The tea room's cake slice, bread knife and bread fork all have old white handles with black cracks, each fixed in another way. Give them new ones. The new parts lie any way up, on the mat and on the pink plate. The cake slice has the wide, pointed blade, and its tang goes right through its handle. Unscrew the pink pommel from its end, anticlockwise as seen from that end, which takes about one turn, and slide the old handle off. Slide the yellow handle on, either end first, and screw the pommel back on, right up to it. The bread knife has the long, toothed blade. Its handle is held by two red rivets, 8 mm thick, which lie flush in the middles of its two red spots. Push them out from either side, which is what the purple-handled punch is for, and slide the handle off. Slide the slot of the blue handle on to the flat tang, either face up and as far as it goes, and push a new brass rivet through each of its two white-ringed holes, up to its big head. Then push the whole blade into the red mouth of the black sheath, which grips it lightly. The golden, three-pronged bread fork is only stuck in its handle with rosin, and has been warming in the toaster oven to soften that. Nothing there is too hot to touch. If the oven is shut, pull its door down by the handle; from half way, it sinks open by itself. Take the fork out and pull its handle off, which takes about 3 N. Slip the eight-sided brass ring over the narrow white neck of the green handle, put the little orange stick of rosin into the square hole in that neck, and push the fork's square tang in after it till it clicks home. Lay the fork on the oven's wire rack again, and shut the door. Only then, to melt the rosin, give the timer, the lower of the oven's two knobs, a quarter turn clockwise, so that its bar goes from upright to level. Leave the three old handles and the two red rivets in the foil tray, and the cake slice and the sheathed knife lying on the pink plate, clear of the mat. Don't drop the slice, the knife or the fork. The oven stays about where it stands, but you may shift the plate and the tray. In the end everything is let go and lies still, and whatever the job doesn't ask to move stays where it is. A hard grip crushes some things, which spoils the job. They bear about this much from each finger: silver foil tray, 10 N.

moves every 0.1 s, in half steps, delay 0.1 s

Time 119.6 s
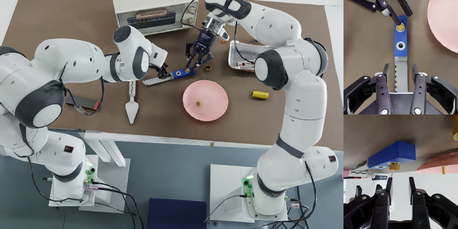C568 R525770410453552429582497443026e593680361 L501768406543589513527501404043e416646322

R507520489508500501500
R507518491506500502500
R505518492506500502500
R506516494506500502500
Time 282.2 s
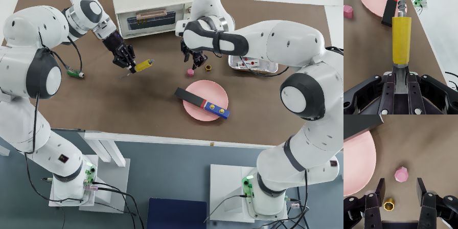C568 R525763411494599487431505573049e595652329 L468753398555565447466460415016e408648333

R502518504520466495500
R500516504518468495500
R500516504518466495500
R498510504516474497500
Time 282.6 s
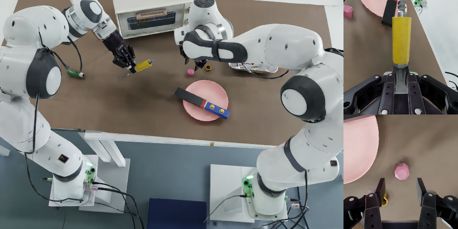C568 R527766412499600494419503558049e595652327 L468753398555565447466460415016e408648333

R496508502512480497500
R496504502510486497500
R494500502508490499500
R492500505508494501500
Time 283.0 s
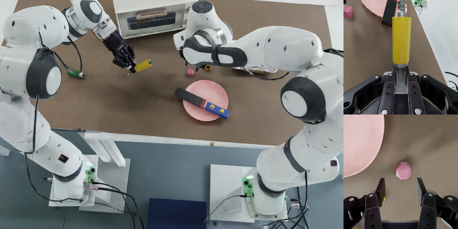C568 R527767412501600496415503553049e594652327 L468753398555565447466460415016e408648333

R490498505506496502500
R492498505506498502500
R492498505
R492498503
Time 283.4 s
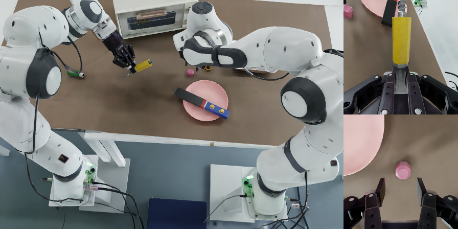C568 R527767412501600498415501552049e594651326 L468753398555565447466460415016e408648333

R494500500
hold
hold
hold
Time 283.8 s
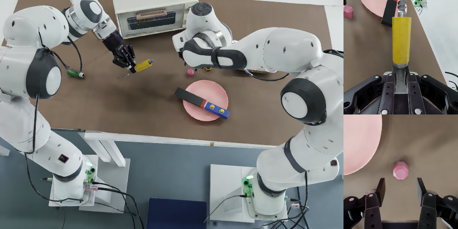C568 R526767412500600500414500551049e594651326 L468753398555565447465460415016e408648333

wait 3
R500504500
R500508500
R500520500
R500532502
R500544502
R498550502
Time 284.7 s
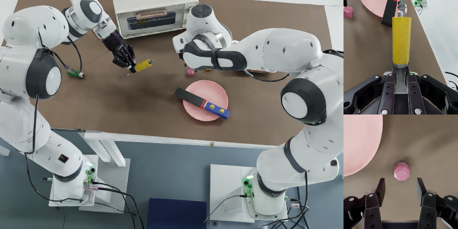C568 R527769412501600501414501551049e594651326 L468753398555565448465460415016e408648333

R494544504
R490544507
R488542507
R489542509
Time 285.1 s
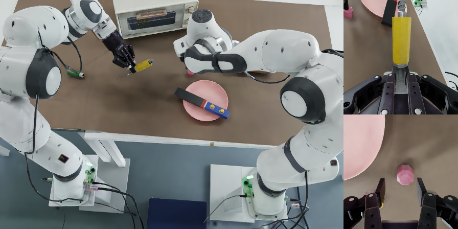C568 R528773411501600501414501551049e594652327 L468753398555565447465460415016e408648333

R488536507
R488536507
R488534507
R488536507
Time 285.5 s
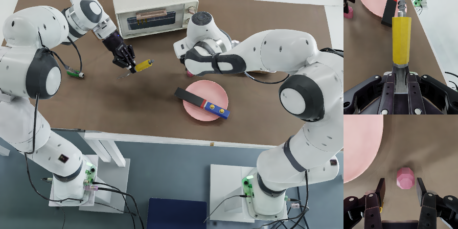C568 R528776411501600501414501551049e594653329 L468753398555565447465460415016e408648333

R488532507
R488530507
R489528509
R489524509
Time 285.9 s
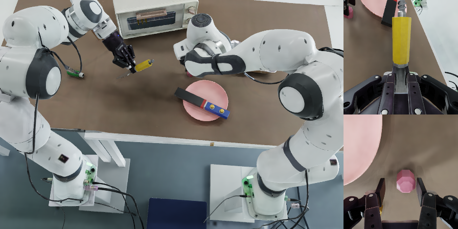C568 R528778411501600501414501551049e594653330 L468753398555565447465460415016e408648333

R489522509
R488520507
R488520507
R488518507
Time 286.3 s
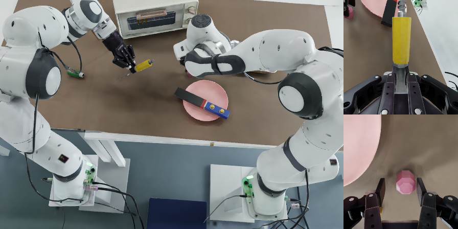C568 R528779411501600501414501551049e594654331 L468753398555565447465460415016e408648333

R489512509
R491504509
R495498508
R498496504
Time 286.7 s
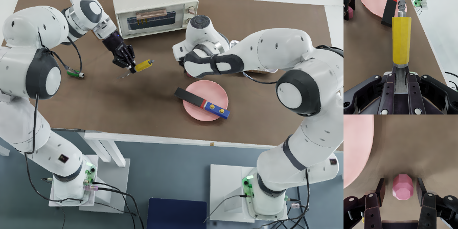C568 R526781412500600500414500552049e594655333 L468753398555565447465460415016e408648333

R502494500
R502496498
R504496496
R504498496
R504498496
R506498496
R504496498
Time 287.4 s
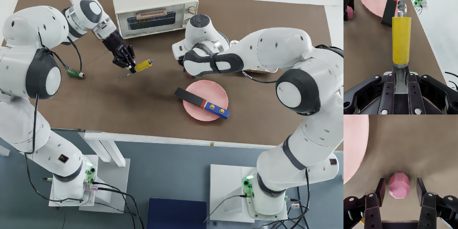C568 R526781412500600500414500552049e593655334 L468753398555565448466460415016e408648333

R504496498
R502496498
R502496500
R502496500500498498460
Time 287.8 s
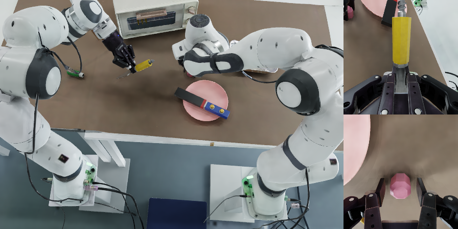C568 R526781412500600499414501552049e593655334 L468753398555565448466460415016e408648333

R502496500500498498460
R502496500500500498460
R500498500500500500468
R502500500502500500472
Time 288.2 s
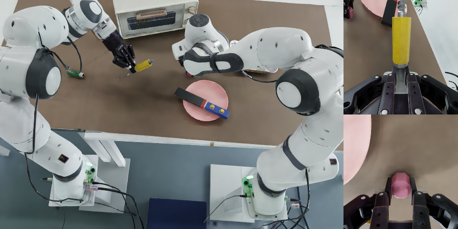C568 R526781412501600499414501551028e593655334 L468753398555565448466460415016e408648333

R502500500502500500472
R502500498502500500472
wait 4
R502494500 L508500499
R502488498 L516500499
R500468498500500502490 L542500499
R500450496500502504490 L564500501
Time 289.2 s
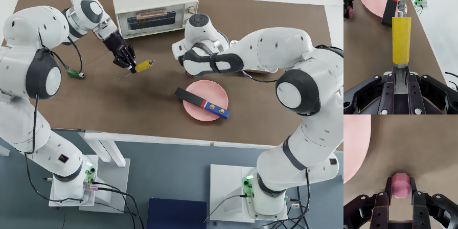C568 R526779413501600500414501551028e593654332 L469753397555565448466460415016e409648333

R497434488499506510490 L584500502
R497422480495508516490 L596500503
R498436478495506516490 L579502506
R500436472494508523490 L577506513
